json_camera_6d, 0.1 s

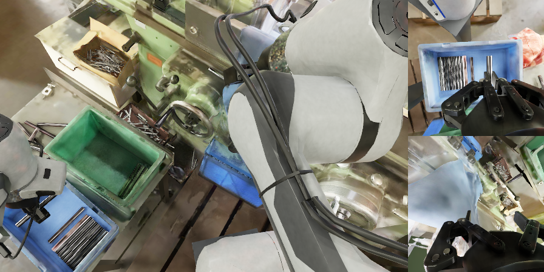R 98 -122 562, -21 -6 97, -97 15 -20, 88. L -409 180 646, -29 56 78, -75 -64 18, 11. Camera 848, 11 -41 -90
{"right": {"position": [0.098, -0.122, 0.562], "rotation": [0.136, 0.986, 0.095, -0.967, 0.153, -0.202], "gripper": 0.088}, "left": {"position": [-0.409, 0.180, 0.646], "rotation": [-0.594, 0.531, -0.604, -0.750, -0.636, 0.179], "gripper": 0.011}}

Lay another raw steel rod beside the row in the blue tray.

{"right": {"position": [0.098, -0.122, 0.562], "rotation": [0.136, 0.986, 0.095, -0.967, 0.153, -0.202], "gripper": 0.088}, "left": {"position": [-0.399, 0.188, 0.652], "rotation": [-0.584, 0.577, -0.570, -0.774, -0.608, 0.178], "gripper": 0.000}}
